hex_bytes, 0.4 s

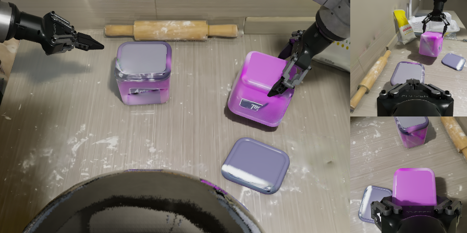R 183 717 598, -44 90 8, 30 6 95, 98. L -171 666 650, 83 53 16, 18 1 -98, 2. Camera 845, -2 82 58, 100 2 0

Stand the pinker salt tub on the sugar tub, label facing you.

A796E77618D8A4D85335A9609637BE79FA7085EEB4
